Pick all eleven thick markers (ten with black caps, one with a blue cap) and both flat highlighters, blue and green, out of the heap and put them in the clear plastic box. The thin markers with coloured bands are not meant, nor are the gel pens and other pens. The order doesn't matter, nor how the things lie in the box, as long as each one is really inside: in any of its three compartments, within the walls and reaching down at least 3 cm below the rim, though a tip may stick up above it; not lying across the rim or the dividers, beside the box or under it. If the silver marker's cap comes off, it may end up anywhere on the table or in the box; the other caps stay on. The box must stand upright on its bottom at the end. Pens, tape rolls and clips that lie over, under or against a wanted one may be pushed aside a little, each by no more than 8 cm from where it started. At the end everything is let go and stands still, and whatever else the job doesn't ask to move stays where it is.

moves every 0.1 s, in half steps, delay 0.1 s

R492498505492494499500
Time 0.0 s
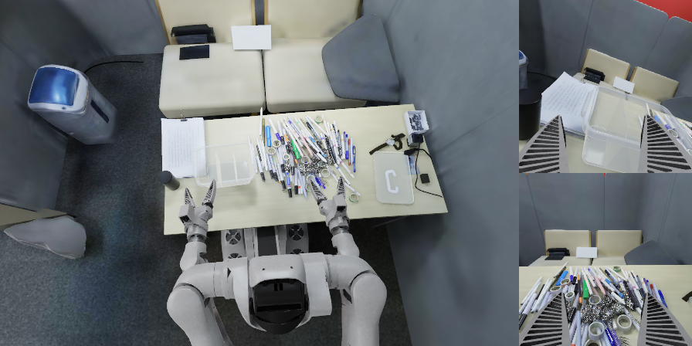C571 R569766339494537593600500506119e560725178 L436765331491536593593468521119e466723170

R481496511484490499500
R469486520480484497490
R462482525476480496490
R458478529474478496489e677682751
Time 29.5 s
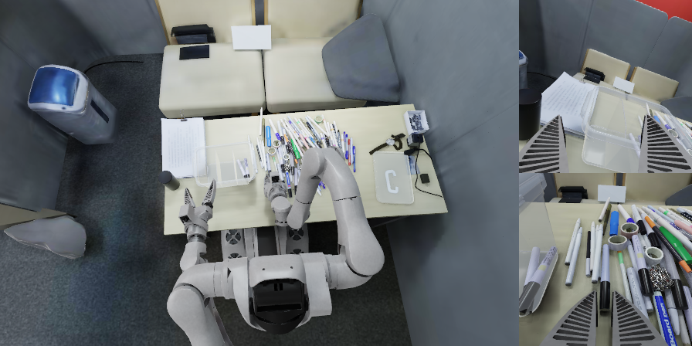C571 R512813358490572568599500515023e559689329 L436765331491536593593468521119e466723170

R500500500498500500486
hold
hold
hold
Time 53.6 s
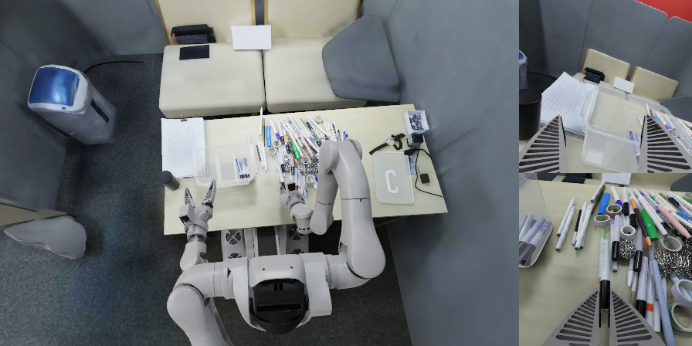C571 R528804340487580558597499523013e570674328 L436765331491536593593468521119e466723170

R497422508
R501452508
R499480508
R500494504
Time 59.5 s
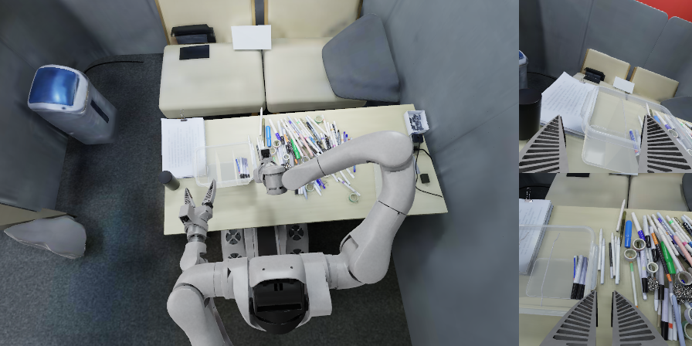C571 R505773351489588545598503519023e590660322 L436765331491536593593468521119e466723170

R546544501514502501500e490486499
R542552501512504501500e472486506
R536546508516502501500
R538550503516500501500
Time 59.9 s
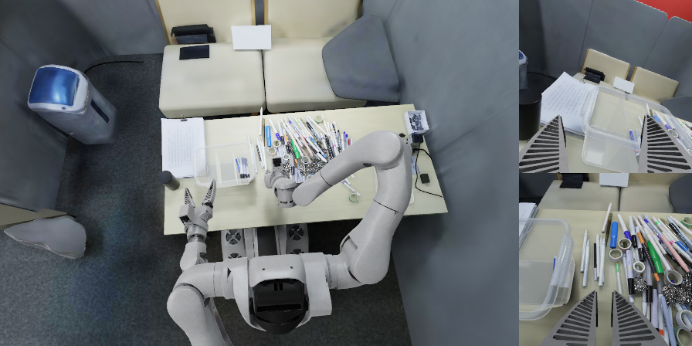C571 R515783353490583555599501516023e588661322 L436765331491536593593468521119e466723170

R540556495514500501500
R538554495510502501500e436522522
R522538494506500500500e439508516
R512526497506498500500
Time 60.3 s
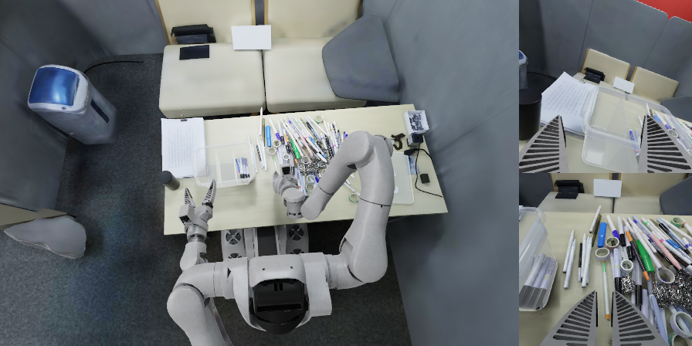C571 R523792354491578562599500515023e580666326 L436765331491536593593468521119e466723170

R518528495506500500500
R516528495506500500500
R514524497e459526509
R510520497504500500500e466520506
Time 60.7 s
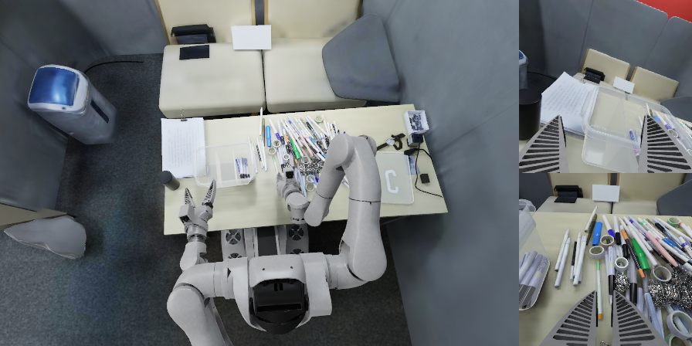C571 R527797354491576565599500514023e573669328 L436765331491536593593468521119e466723170

R506514498
R506516494
R506514498502500502500
R502512498e480518503
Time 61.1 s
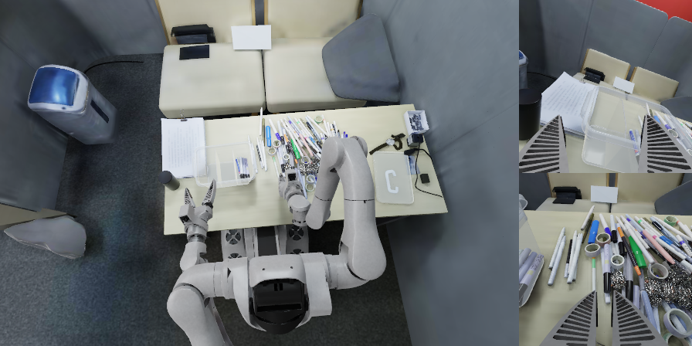C571 R530799354491574567599499514023e569672328 L436765331491536593593468521119e466723170

R500512496e490518503
R504510496502500500500
R504508498
R506508498
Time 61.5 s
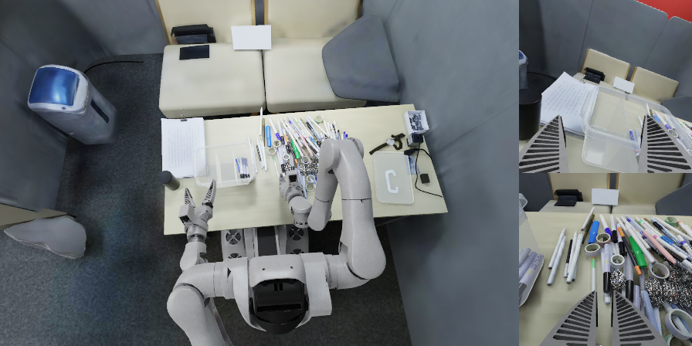C571 R530800354491573568599500514023e569675329 L436765331491536593593468521119e466723170

R500504498
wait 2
R495520520
R491536541
R489540537
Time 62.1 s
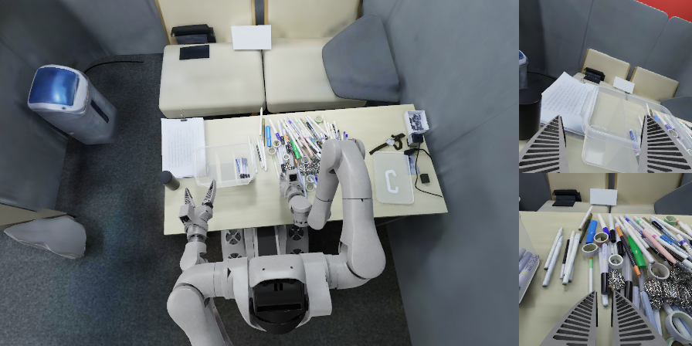C571 R529804358491573568599500514023e571678329 L436765331491536593593468521119e466723170

R492536526
R495530514
R495526508
R496520502
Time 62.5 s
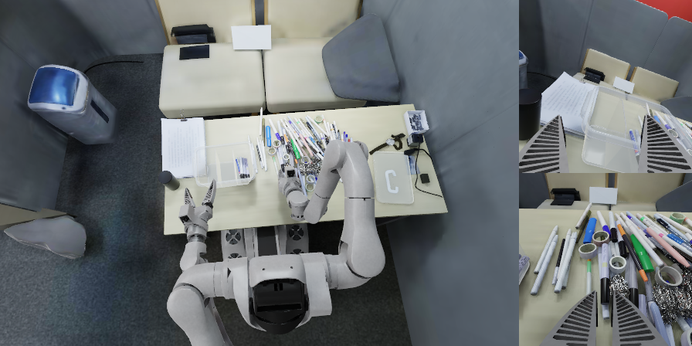C571 R529809363491573568599500514023e574682329 L436765331491536593593468521119e466723170

R496514500
R500512496
R500510494
R500506494
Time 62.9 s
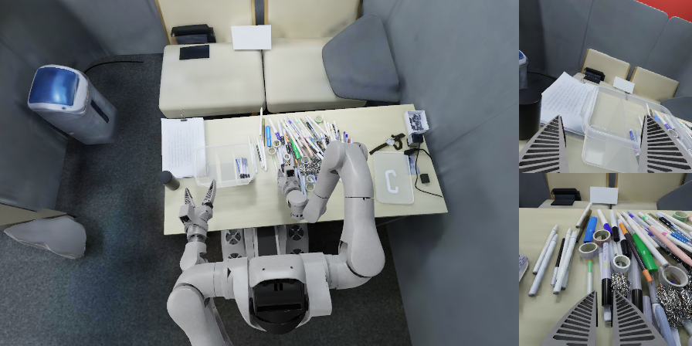C571 R528811363490573568599500514023e575683329 L436765331491536593593468521119e466723170

R498504496
R498504496
R498502496500498498486
R498502498500498498486
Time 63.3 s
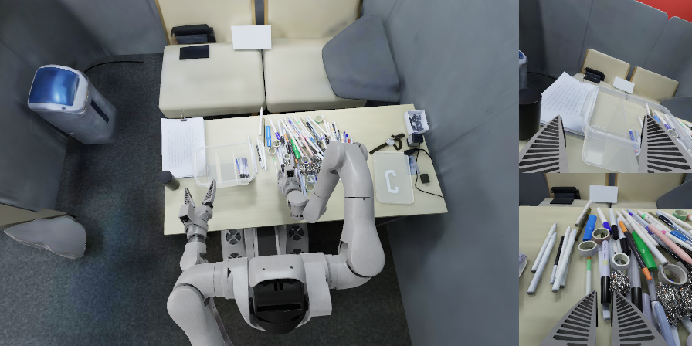C571 R528811363491573568599500514014e574683329 L436765331491536593593468521119e466723170

hold
hold
hold
R500500500500500500505
R500484500
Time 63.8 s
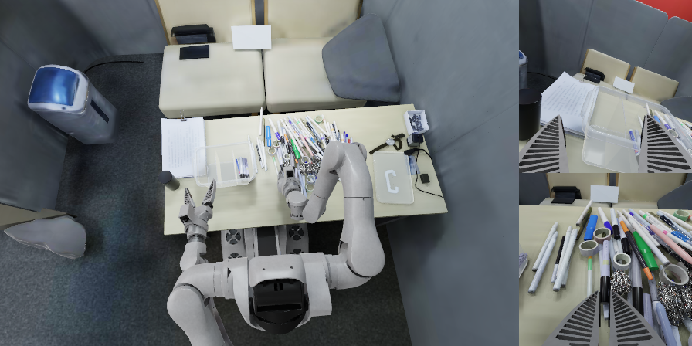C571 R528811363491573568599499515013e574682329 L436765331491536593593468521119e466723170

R500468500
R500444502
R500428504
R500426506
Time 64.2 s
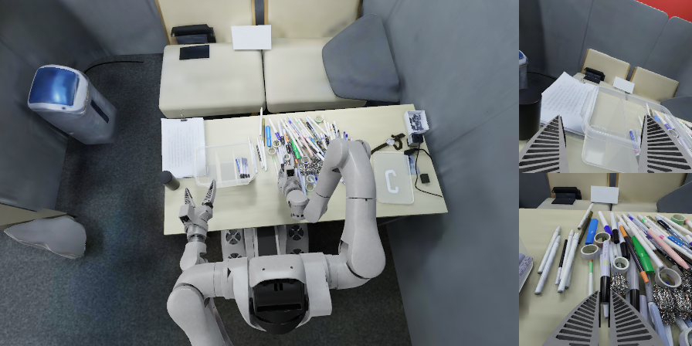C571 R528803361491573567599499515013e576676328 L436765331491536593593468521119e466723170

R499432508
R499458508
R500480506
R500494502
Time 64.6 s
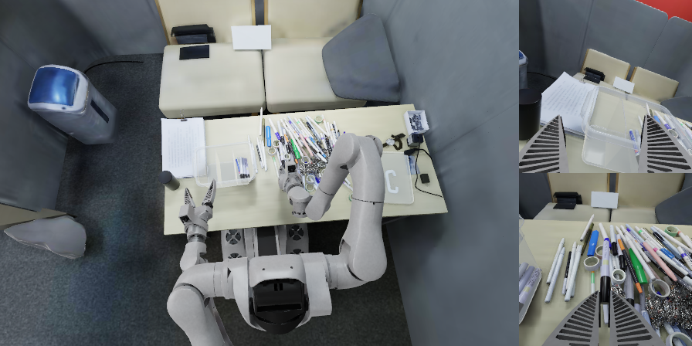C571 R528795362491573568599499515013e578668327 L436765331491536593593468521119e466723170

R500496502
R500496502
R500496502
hold
hold
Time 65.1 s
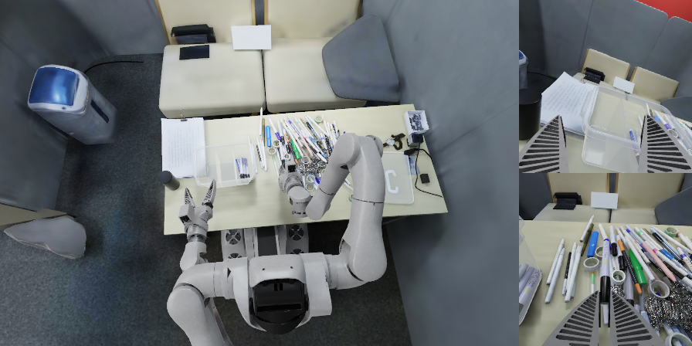C571 R528794362491573568599499515013e579666326 L436765331491536593593468521119e466723170

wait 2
R480478495496498502500
R463458487494496502500
R445430486494494502500
R439414484492494501500
R437406486492492501500e521416463
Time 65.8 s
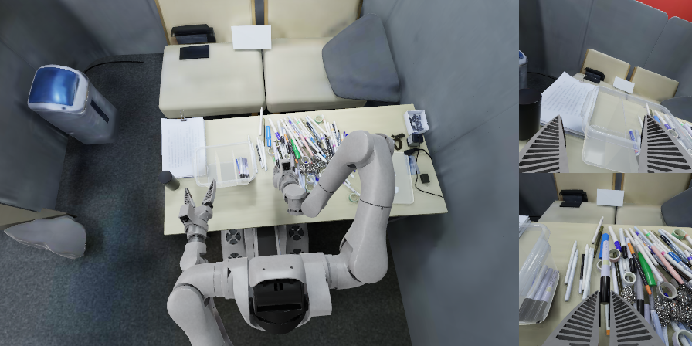C571 R517783358487577563598501518013e581657323 L436765331491536593593468521119e466723170

R437406488492492501500e521422461
R427408481490490501500
R426416475488490501500
R431446477486494499500
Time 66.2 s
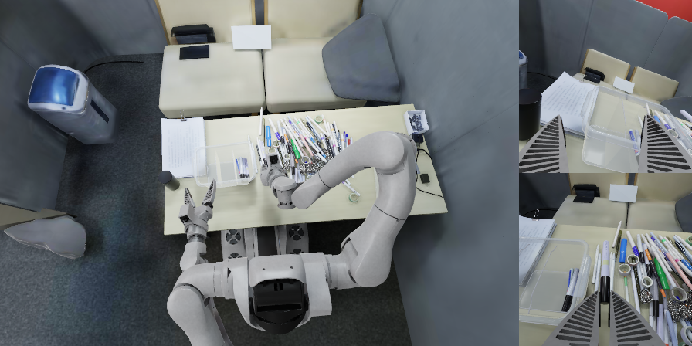C571 R503765352483582555597504524013e584647318 L436765331491536593593468521119e466723170

R438474476484494499500
R440486474484494499500e489530519
R465496482490496499500e495532518
R472530492484502497500
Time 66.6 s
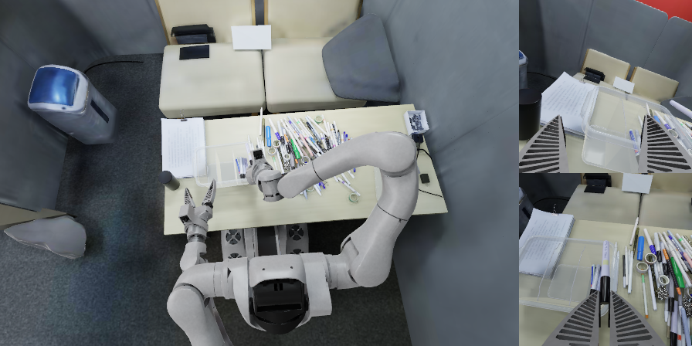C571 R491760348481586547596506528013e582648319 L436765331491536593593468521119e466723170

R462552497478504495500
R452554499478502497500
R466564502478502497500e472580534
R478576504478504495500
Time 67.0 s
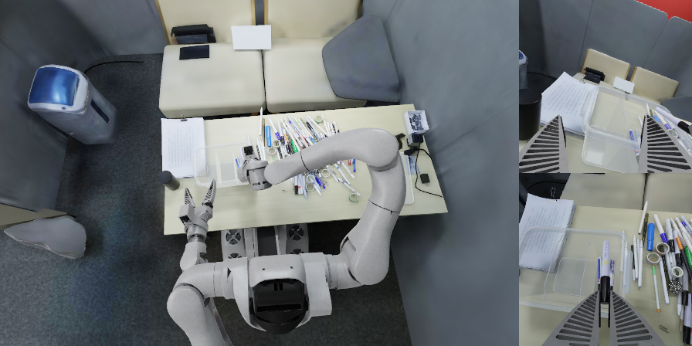C571 R484769349485593535597507524013e576657324 L436765331491536593593468521119e466723170

R486558501484504497500
R488550497488502497500
R490556499486502497500
R494556498486502497500
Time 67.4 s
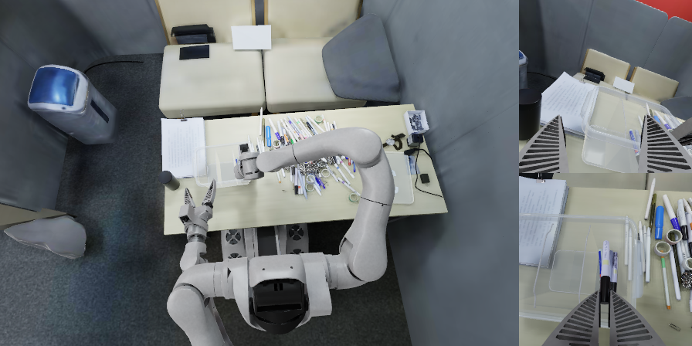C571 R481780351487596526597507522013e573668327 L436765331491536593593468521119e466723170

R496550496488500497500
R498530494494500500514
R498514496498500500511e502518502
R500508498498500500506
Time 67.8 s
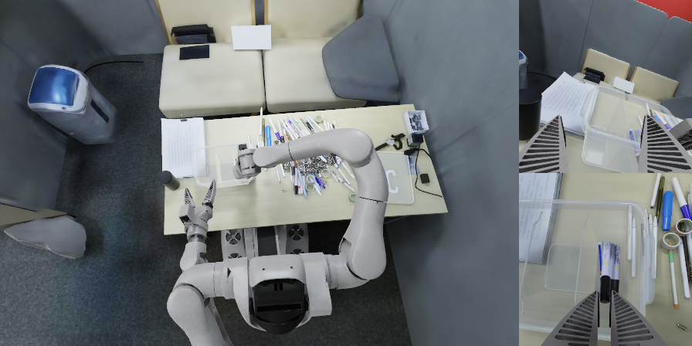C571 R481786350488597521597507521023e571673328 L436765331491536593593468521119e466723170

R500506500
hold
hold
R502472496506500500500
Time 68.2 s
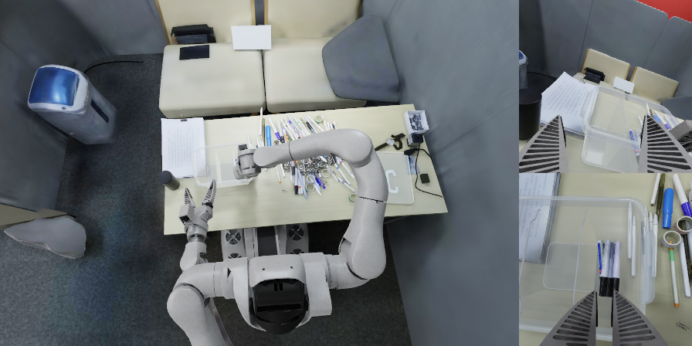C571 R481786350488597521598507521023e572673328 L436765331491536593593468521119e466723170

R507442492512500503500
R506422494516500503500
R508416497516500503500
R506446500510500503500
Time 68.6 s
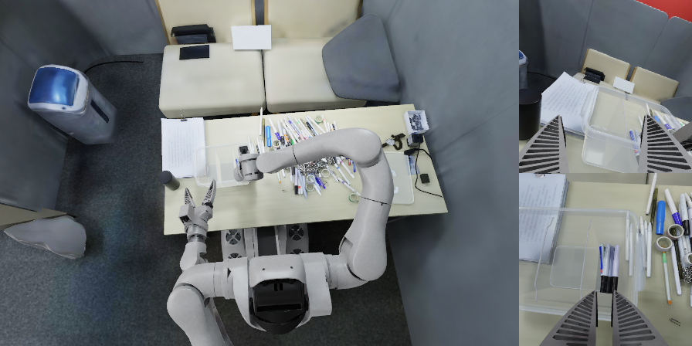C571 R482773347487595529597507523023e574668327 L436765331491536593593468521119e466723170

R504480504
R502496502
hold
hold
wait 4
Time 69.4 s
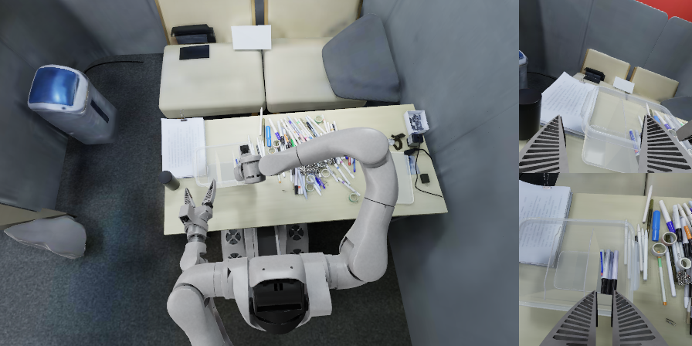C571 R482771348486594530597507522023e577664326 L436765331491536593593468521119e466723170

R525492492502504498500
R551484483504506498500
R564494478504506498500
R569508481504506496500
R567512481504506496500
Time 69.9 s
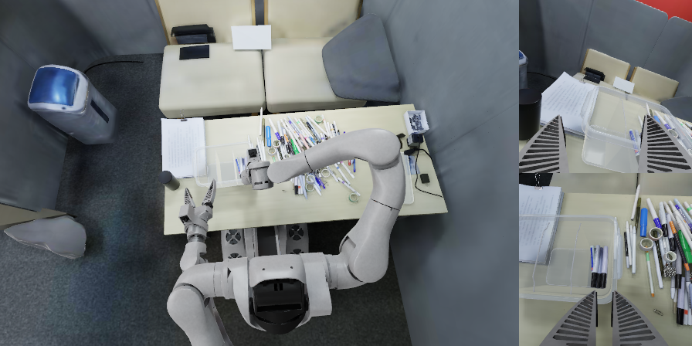C571 R494770343489594533598505518023e583662324 L436765331491536593593468521119e466723170

R565522482504506498500
R561532484504506500500
R559536484504508500500e525492488
R533520490e507482492
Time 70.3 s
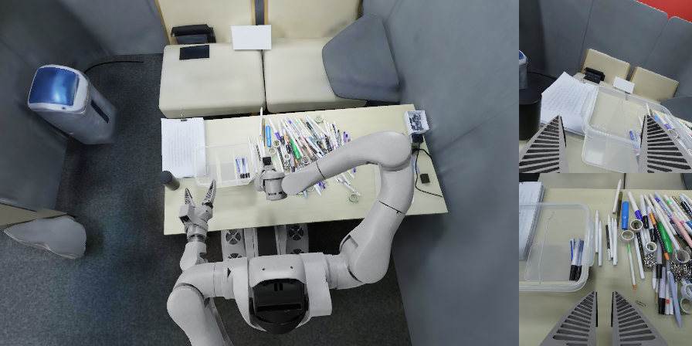C571 R507777339493593536599503513023e590662322 L436765331491536593593468521119e466723170

R528520496504502500500
R545536491504504500500
R553544486504506500500
R529526490e496492500
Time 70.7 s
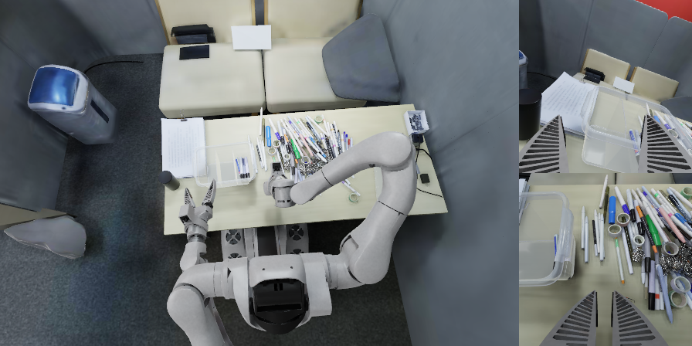C571 R516782338494592539599502510023e592661321 L436765331491536593593468521119e466723170

R531528488502504500500e488490501
R545534491506504498500
R551542485506504498500
R529528488
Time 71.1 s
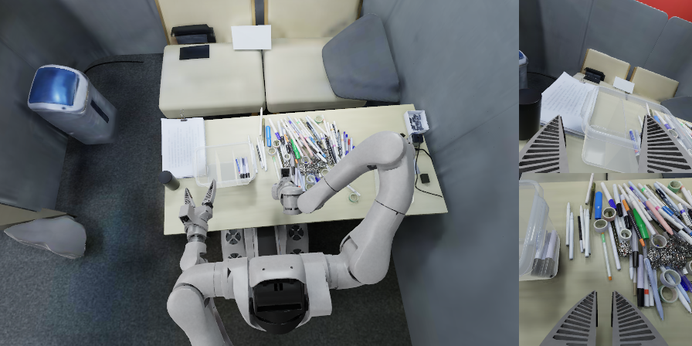C571 R525789336497591542600501506023e591661321 L436765331491536593593468521119e466723170

R531528486504502500500
R545538485506504500500e467508514
R550542479504506498500e459512517
R531528488
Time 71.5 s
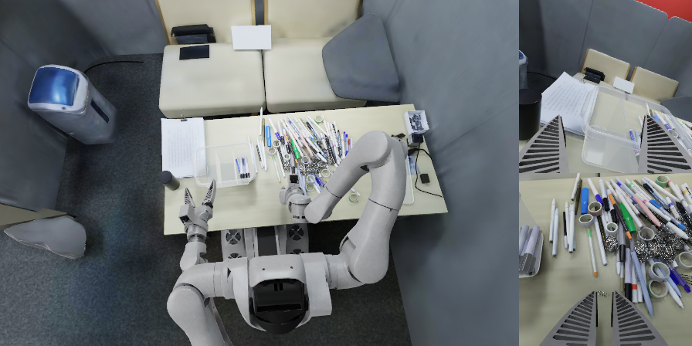C571 R534795334499589546600500502023e588663323 L436765331491536593593468521119e466723170

R525526488502500500500
R525524488502500500500
R523524486502502500500
R517520489
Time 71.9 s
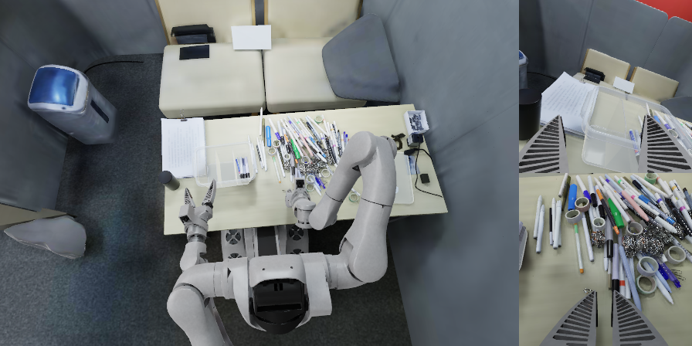C571 R540799333500588548600500500023e584665325 L436765331491536593593468521119e466723170

R513518489e479514509
R511514491500500500500e477512508
R511512493
R509512493
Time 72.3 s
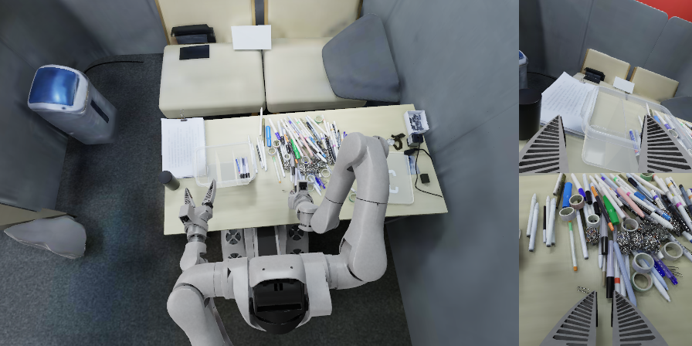C571 R543802332501588548600499500023e581668326 L436765331491536593593468521119e466723170

R506510494500500500500
R504508494
R506510494
R504508494500500500500
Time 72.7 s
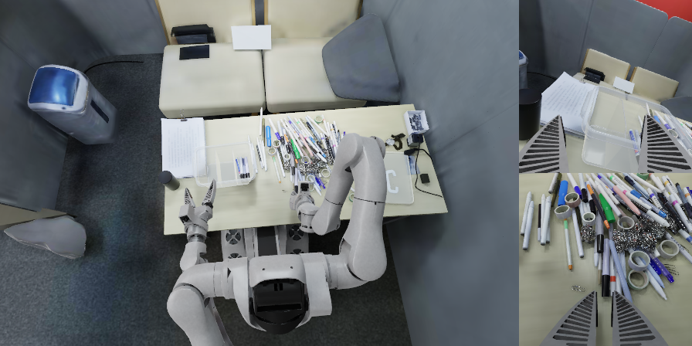C571 R544803332501587549600499499023e580669327 L436765331491536593593468521119e466723170

R500506496e494512504
R496504496
R496502496
R498502498
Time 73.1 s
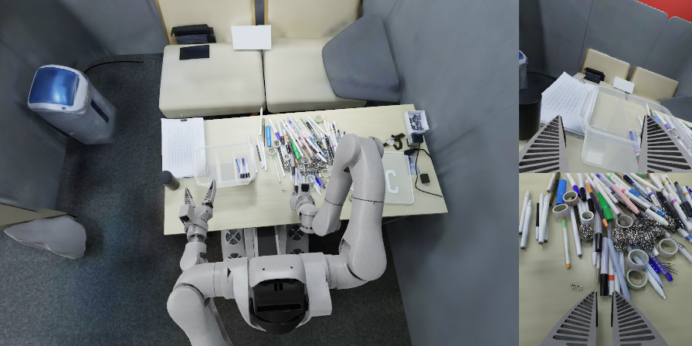C571 R545803331501587549600499499023e580670327 L436765331491536593593468521119e466723170

R498504498
R498502498
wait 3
R495516510500502500500
R491528517
R493530516500504500500
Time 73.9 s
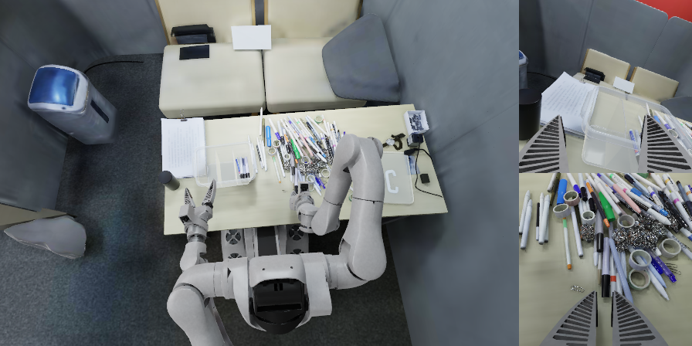C571 R543806333501587549600499499023e580672327 L436765331491536593593468521119e466723170

R497524512
R500516506
R500514506
R502514506
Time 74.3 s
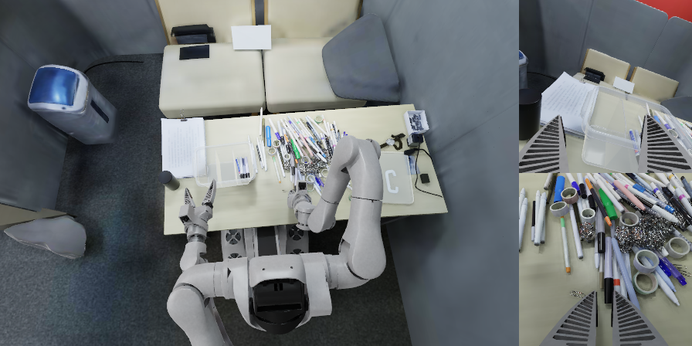C571 R543809335502587549600499497023e580676328 L436765331491536593593468521119e466723170

R502514506
R502510502
R502506500
R502502498
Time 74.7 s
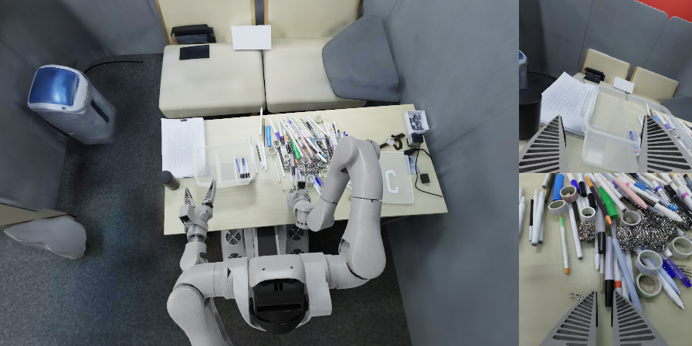C571 R542811336502587549600500497023e580677328 L436765331491536593593468521119e466723170

R500502498
R496500498
R492500499
R492500499
R496502500
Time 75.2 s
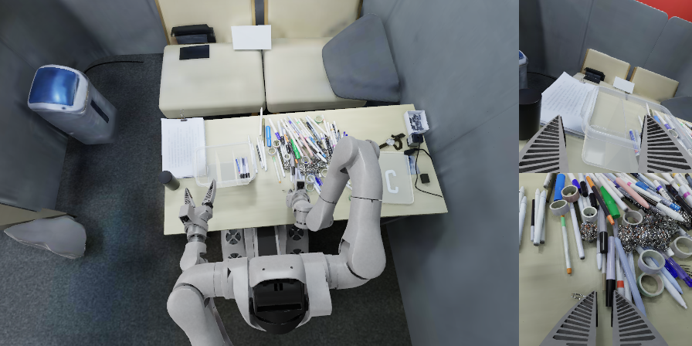C571 R541811336502587549600500497023e580677328 L436765331491536593593468521119e466723170

hold
hold
hold
hold
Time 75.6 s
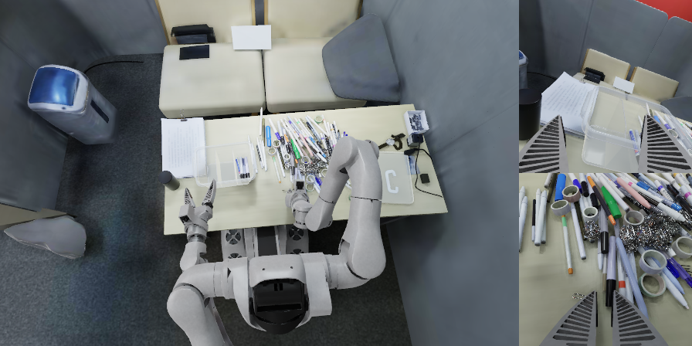C571 R541811336502587549600500497023e579677328 L436765331491536593593468521119e466723170

hold
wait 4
R502500500500506500500
R506502500500512500500
R504508502500508500500
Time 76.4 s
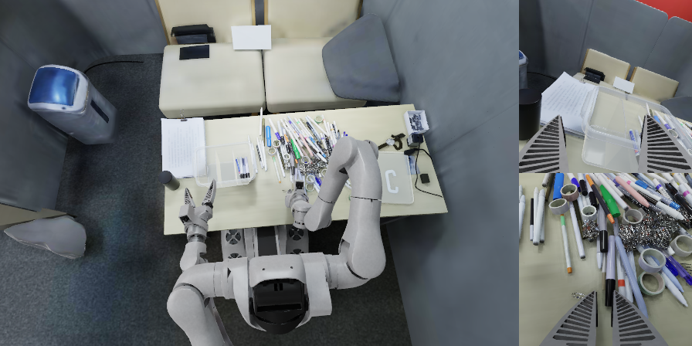C571 R541811336504587549600499494023e579678328 L436765331491536593593468521119e466723170

R502510502
R500508502
R500508502
R500504502
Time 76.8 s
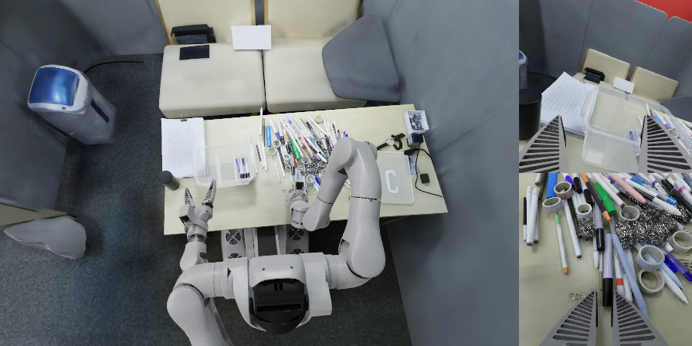C571 R541813336505587548600499492023e579681328 L436765331491536593593468521119e466723170

hold
R500500502502500502486
R500500502502500502486
R499490484
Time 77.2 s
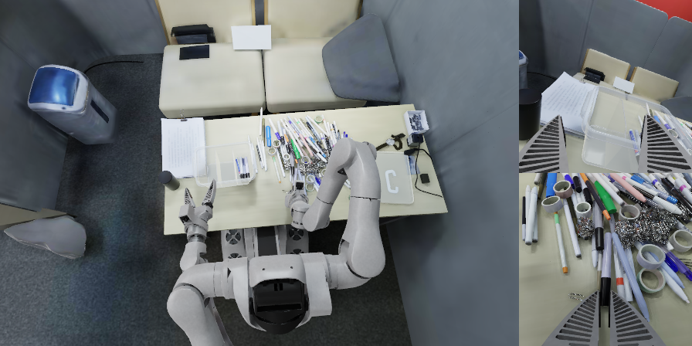C571 R542814336505587549600499492013e578681328 L436765331491536593593468521119e466723170

R496482466
R499464456496500500500
R497446456494500500505
R497432480492500501500
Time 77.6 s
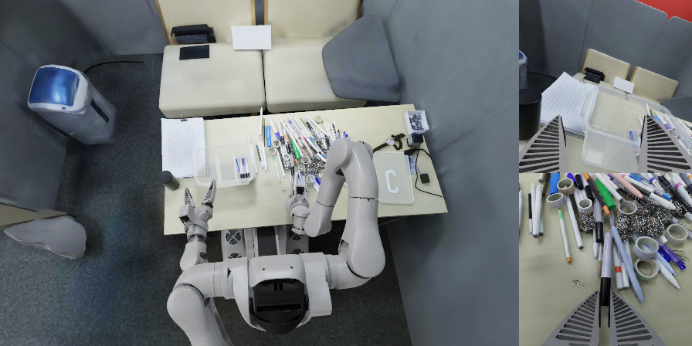C571 R541808327504589546600499493013e579678328 L436765331491536593593468521119e466723170

R500426498492502501500
R501450510
R501480510
R502496504
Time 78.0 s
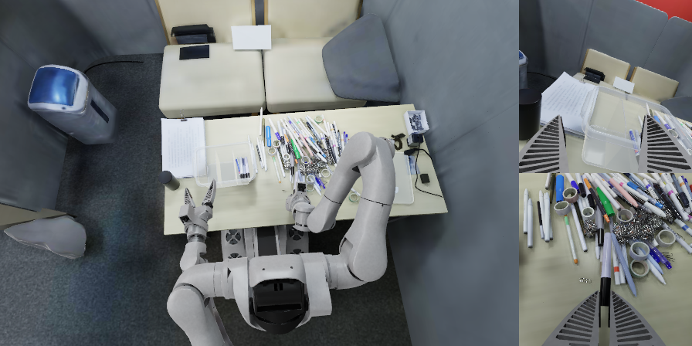C571 R540799327504590543600500492013e585668325 L436765331491536593593468521119e466723170

hold
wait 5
R483480507498494502500
R467462514498490504500
R448438529500488504500
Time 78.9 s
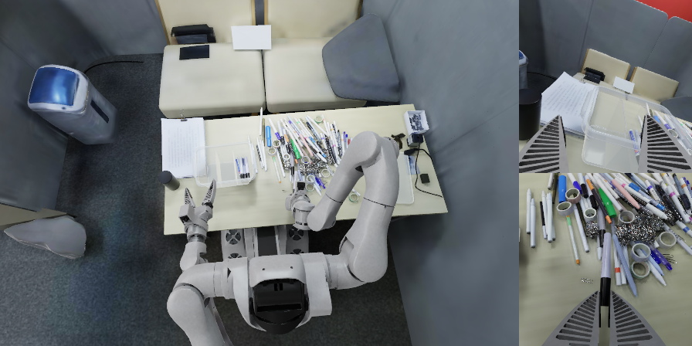C571 R538795328502591542600500495013e588663323 L436765331491536593593468521119e466723170

R438426534500486504500
R433420538502484504500
R433418538502484504500
R429422537500484504500e532478474
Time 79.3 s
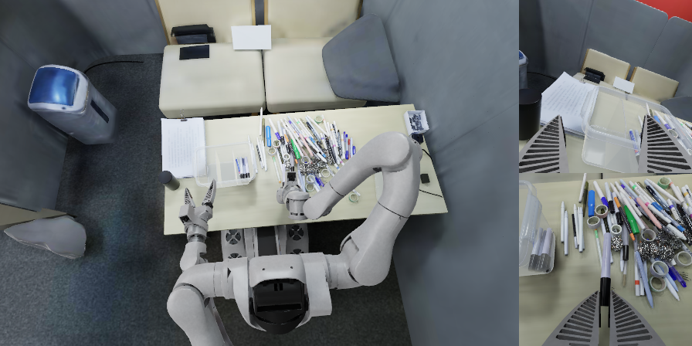C571 R524780333494591540600503507013e593654317 L436765331491536593593468521119e466723170

R425426537498482504500e525490482
R424438533494480502500
R420442533492478501500
R426456531492480499500
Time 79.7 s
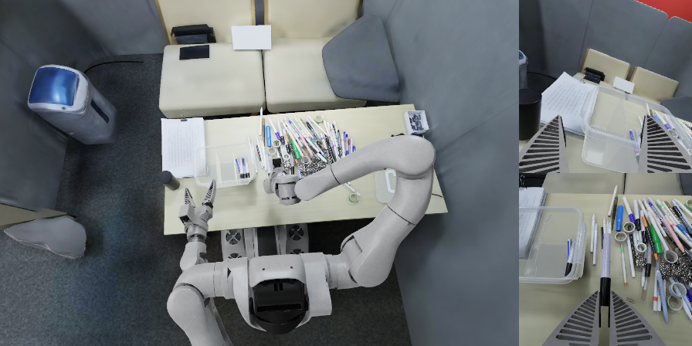C571 R508766339487593536598505521013e595651316 L436765331491536593593468521119e466723170

R432470525492482499500
R439482520490484499500
R441506518488492499500
R441528518486496497500
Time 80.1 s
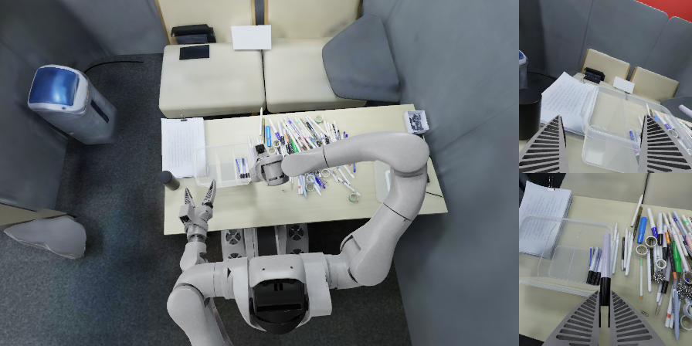C571 R494760346484594530595506531013e589656320 L436765331491536593593468521119e466723170

R445536514486498497500
R457554509486504497500
R468570506486510497500
R474564502490508497500
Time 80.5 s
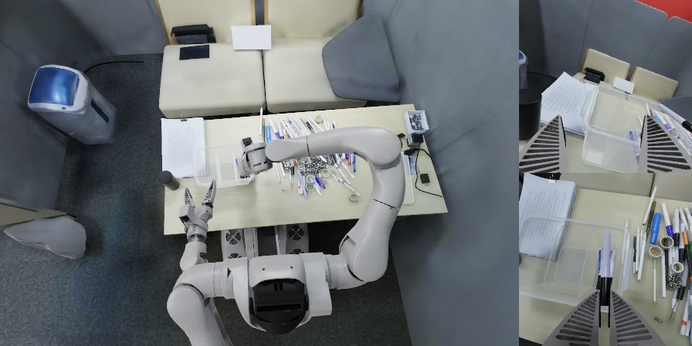C571 R485769349486597522596507528013e580668326 L436765331491536593593468521119e466723170

R480564503490508497500
R484572505488510497500
R490574499486508497500
R494568494486506497500
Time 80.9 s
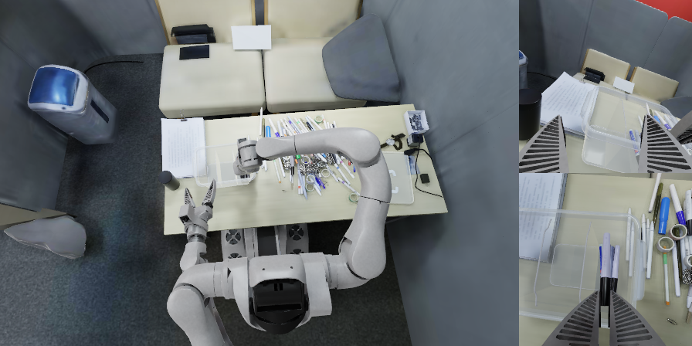C571 R481780351489598516597507522013e573677329 L436765331491536593593468521119e466723170

R498556494488504497500
R499548492488502497500
R501530492492500499514
R500516494496500500511
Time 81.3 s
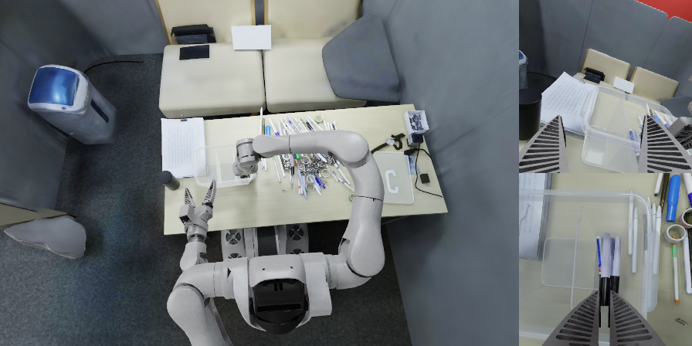C571 R481789350491599510598507520017e571684329 L436765331491536593593468521119e466723170

R498506498500500500506
hold
hold
hold
